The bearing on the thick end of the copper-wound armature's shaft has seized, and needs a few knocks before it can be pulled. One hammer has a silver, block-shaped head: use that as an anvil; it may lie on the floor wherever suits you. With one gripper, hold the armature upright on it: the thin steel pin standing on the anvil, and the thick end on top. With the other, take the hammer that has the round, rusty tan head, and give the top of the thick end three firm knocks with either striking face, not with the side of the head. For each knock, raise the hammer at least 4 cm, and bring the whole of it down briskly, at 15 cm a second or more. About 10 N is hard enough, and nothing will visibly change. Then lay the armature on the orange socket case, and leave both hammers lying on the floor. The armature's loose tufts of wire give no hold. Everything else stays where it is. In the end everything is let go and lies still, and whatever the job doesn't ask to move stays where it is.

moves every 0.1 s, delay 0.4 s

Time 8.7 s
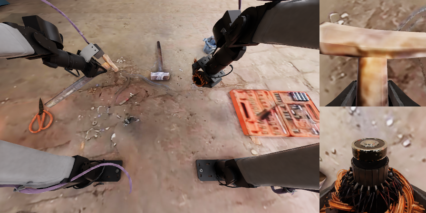C568 R545589322488597521560524423073 L426590337535579550566517427030

R461429546553473503490 L528425535548525513490
R460425546554472504490 L531423535550527510490
R458421544555472504490 L534421535551528509490
R457416543556472505490 L536421535552529508490
R457414541557471505490 L538423535552529506490
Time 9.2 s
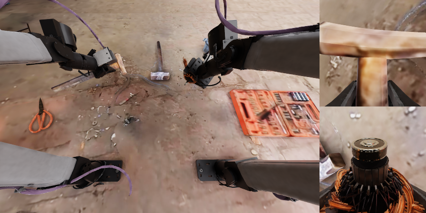C568 R535590326476586546579545457073 L436590340539573556538543418030

R456414539558471505490 L539428533551530504490
R456418536557470505490 L539434531550530500490
R456424532556470504490 L539434528549530497490
R457427527555470503490 L539429528551530494490
R457425524555470503490 L540420529554530493490
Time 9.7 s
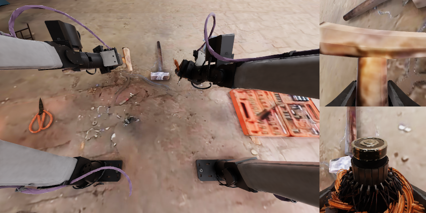C568 R525588332458566563585553501073 L447584347554555564512569429030

R457423521556469504490 L539413529555529493490
R457422519557469504490 L537409526555527493490
R457420519557469504490 L531410520551524494490
R458416520559469505490 L526415514546520494490
R461415518557470505490 L518421508540515497490
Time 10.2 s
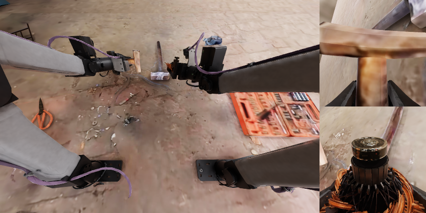C568 R515589337437544565577546544073 L459589353575535556503583444030

R464417514555472505490 L512426505535510499490
R469423508548476505490 L508429504532507500490
R474429504543480505490 L507431505531506501490
R481441501534485504490 L506433506530505501490
R486452500526490504490 L506434506529505501490
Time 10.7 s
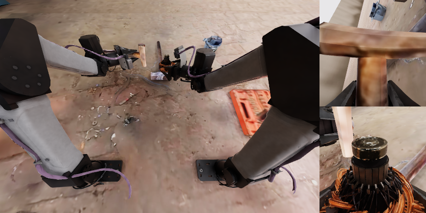C568 R505589343418523553557525578073 L467584359587515547504593464030

R490461501521493504490 L505435506529504501490
R491466502518495504490 L505435506530504501490
R492469503516495504490 L505435506530504501490
R492469503516496504490 L505436506529504502490
R492470504515496504490 L505437506529504502490
